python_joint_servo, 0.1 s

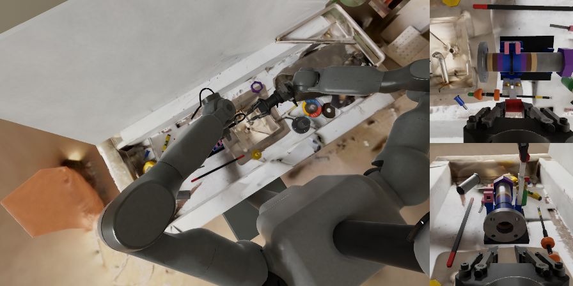R joints 26 26 -92 94 58 9 -43, 429 -105 175, 4 82 -57, 100 -5 0, 28. L joints 118 68 -76 -103 2 -20 50, 478 78 260, 17 -1 -98, 5 100 0, 26. Camera 264 182 1069, 16 -9 -98, -52 -85 0
right.servo_j([0.451, 0.454, -1.598, 1.645, 1.012, 0.163, -0.756])
right.gripper.move(0.028)
left.servo_j([2.064, 1.194, -1.325, -1.801, 0.040, -0.343, 0.864])
left.gripper.move(0.026)

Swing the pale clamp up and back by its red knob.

left.servo_j([2.094, 1.216, -1.325, -1.718, 0.048, -0.389, 0.852])
left.gripper.move(0.000)
